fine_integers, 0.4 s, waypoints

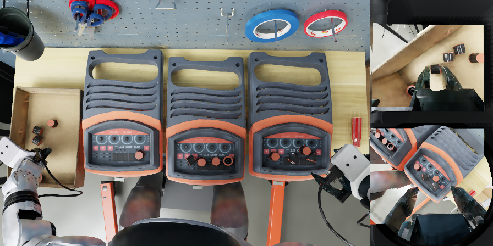R 142 -298 158, 36 39 -85, 73 -69 -1, 69. L 140 417 21, 25 34 -91, 82 -58 0, 19. Camera 153 0 855, 10 2 -99, 3 -100 -2
14245,-29815,15799,-25955,-11122,-7346,6910,13971,41690,2117,-25686,-13294,-5689,1918

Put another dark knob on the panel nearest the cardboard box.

14244,-29816,15796,-25963,-11114,-7339,7030,14313,40336,12667,-28012,-8946,-6582,1458
